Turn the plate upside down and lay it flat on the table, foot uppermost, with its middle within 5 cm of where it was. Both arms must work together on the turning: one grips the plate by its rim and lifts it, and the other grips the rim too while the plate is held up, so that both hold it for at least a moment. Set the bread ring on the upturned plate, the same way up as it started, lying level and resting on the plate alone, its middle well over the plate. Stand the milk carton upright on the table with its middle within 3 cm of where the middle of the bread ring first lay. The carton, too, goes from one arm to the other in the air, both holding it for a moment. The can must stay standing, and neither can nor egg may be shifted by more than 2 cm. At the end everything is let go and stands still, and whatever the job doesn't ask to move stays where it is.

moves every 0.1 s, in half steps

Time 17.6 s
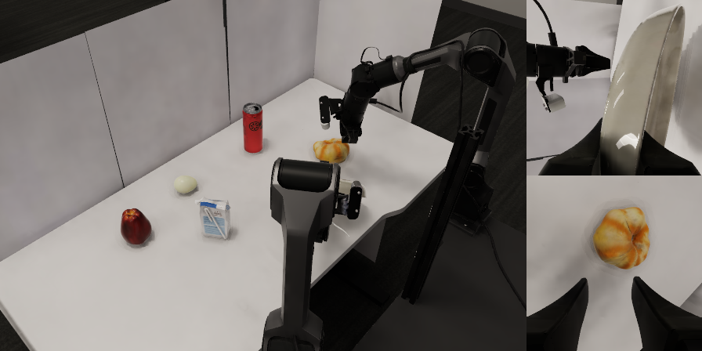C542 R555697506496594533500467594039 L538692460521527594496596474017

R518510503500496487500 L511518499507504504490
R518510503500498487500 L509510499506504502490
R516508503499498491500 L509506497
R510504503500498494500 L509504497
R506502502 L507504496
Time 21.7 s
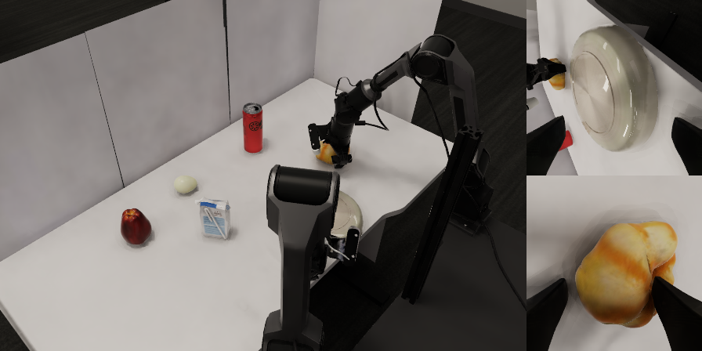C542 R553723516501594533490467594077 L533713433519564575484577438099

R491506503 L492500493
R491506503 L493500496
R491506503 L493498496
R491506503 L492498498
R493506502 L494500498
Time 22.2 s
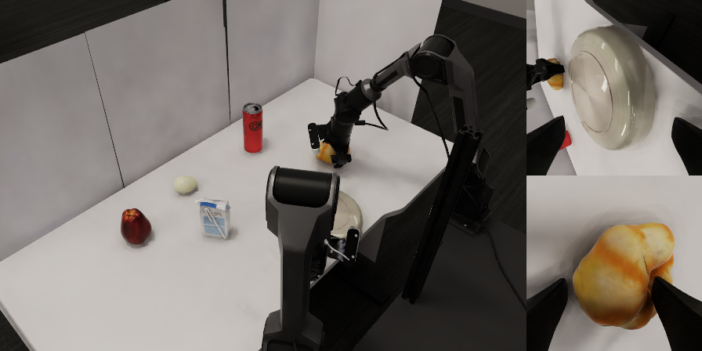C542 R552723517500594533490467594077 L533713432519565574484576437099

R494506500 L494500498
R496506499 L496500499
R496506499
R497506497
R497506497
R499506498
R499506498
R499506498
R499506498
R499506498
R499506498
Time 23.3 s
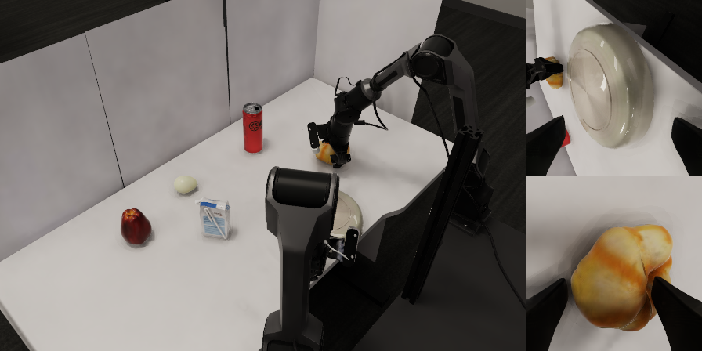C542 R552723517500594533491467594077 L532713432518565574484576437099

R499506498500502500460 L499474498500500500470
R499506498500502500460 L499450496500500500470
R501502498500500500460 L497436491493490489483
R501500498500500500460 L494434492486482479500
R501482498500500500460 L490454499476464463500
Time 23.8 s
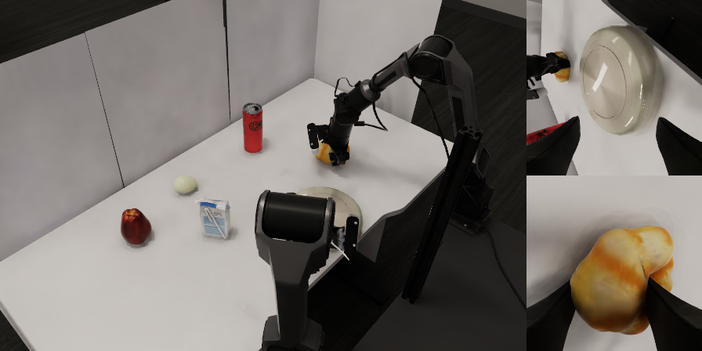C542 R551724517499594533492467594058 L531703430517567572494573432070

R501462498500500500460 L484474505468448453500
R499436489501496498490 L476492511465434450500
R497408482500494500490 L468498515465426450500
R492408458502486501490 L461500519469420451500
R487422433501478502490 L459502517472422456500
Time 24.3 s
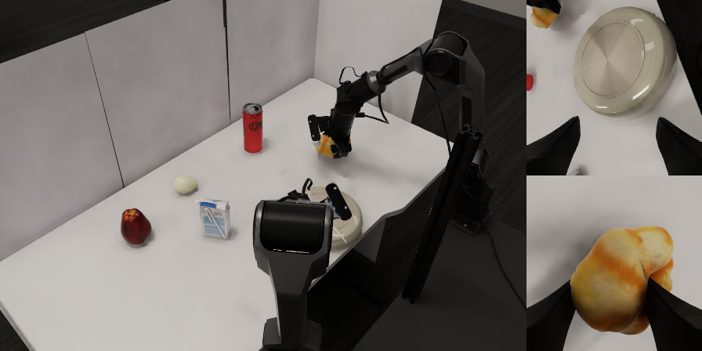C542 R551715515498595532489468594058 L526702431512577562543553427070

R492450445500482500490 L469502513480440469500
R496470425501476498490 L460502513482436476500
R496480403501468498490 L452500514483426474500
R492482376500460500490 L436494516484410472500
R487482373502458501490 L430492516485404473500
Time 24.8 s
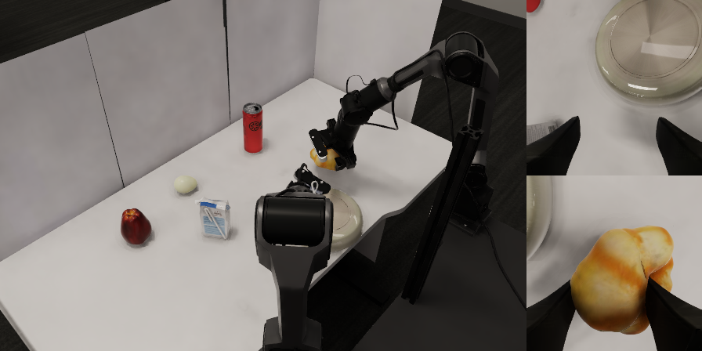C542 R548710497493595531469468590058 L517702432499585553584530455070

R485482372501458502490 L424488514491402474500
R482482373501458502490 L421484513496402478500
R484482374501456502490 L419480513501402482500
R484482374501456502490 L417476512507402485500
R487486385503462503490 L414472509512400489500
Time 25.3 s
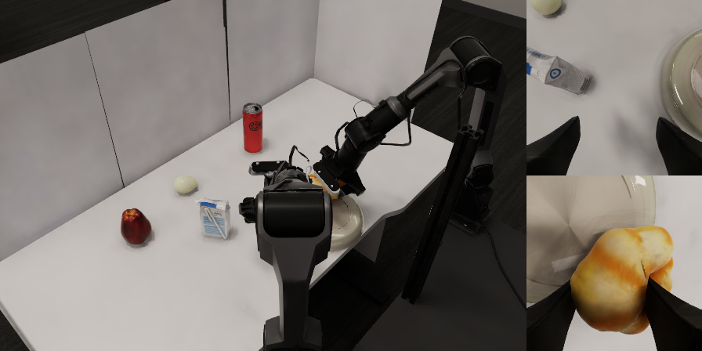C542 R544710467482595526440469574058 L500698434477588542595513527070

R490490396503466503490 L412468507515400492500
R493500427501474502490 L413464505520404496500
R495510448502482501490 L417462504523410499500
R496514474502490501490 L434468503521430500500
R495516488 L451476504516450503500
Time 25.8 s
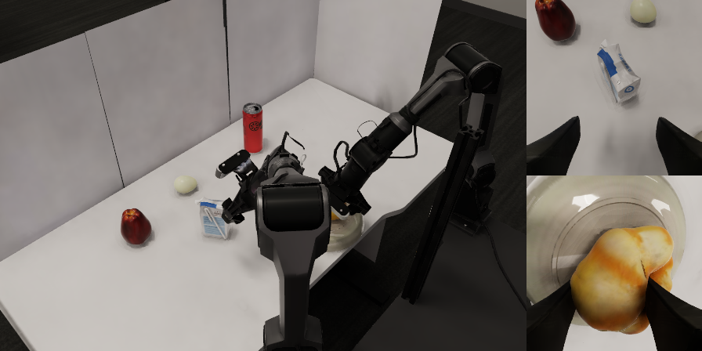C542 R543713454479595524430468564058 L485692434457584533563502578070

R497510495 L471486506510472503500
R501506498 L483492507503488503500
L491494508
L493494508
R501496498 L494496506
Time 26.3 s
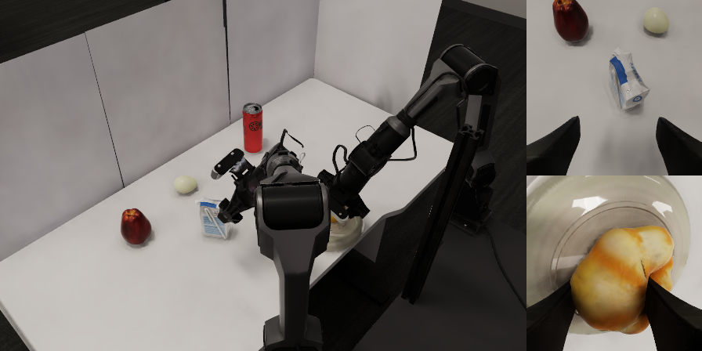C542 R542715454478595524430468564058 L483691434454583531557500582070

R501494498 L494496506
R501494498 L496498505
R502496501 L496498505
R502496501 L497498503
R502496501
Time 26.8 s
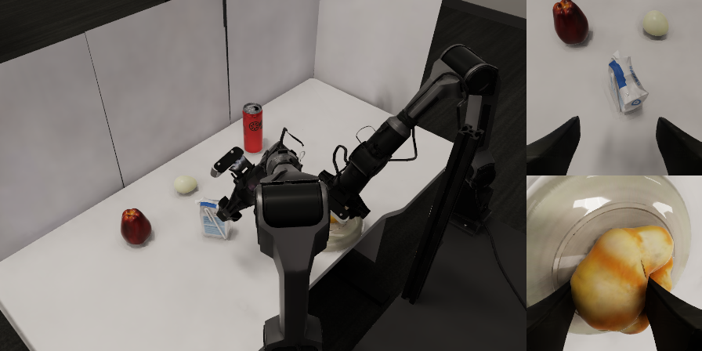C542 R542715453478595524429468563058 L483691435453583531557501582070

R499496502
hold
hold
R502498499499500502518 L494508513501486498500
R506500495499500502518 L490516526501472498500
R506492494500502500514 L482532538500458500500
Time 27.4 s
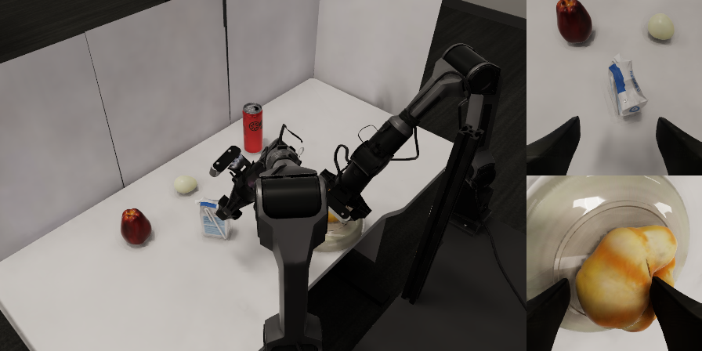C542 R543714453477594524429467563073 L481693438451583526548501588070

R507484492 L478546545500450500500
R511468491 L477552541500456500500
R514452488 L475554532502466501500
R515446486 L474548517501482502500
R513446485 L472542510499492502500
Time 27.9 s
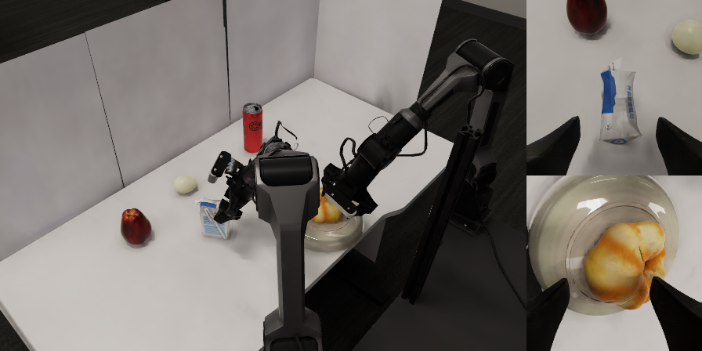C542 R545708451476594524430466563074 L477703444446583513526502597070

R510458488 L479528506
R507468492 L487520509
R502482494 L497510510
R499490496 L501504509
R499494496 L502502507
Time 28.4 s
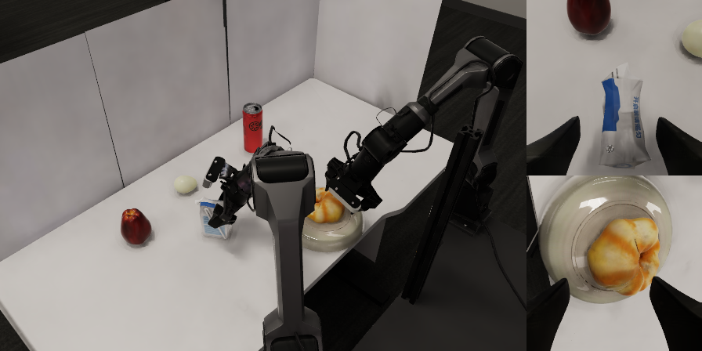C542 R546702450477594524430467563074 L473707444445583511524503597070

R497496495 L502500507
R497496495 L503500505
R497496497 L503500505
L503500505
hold
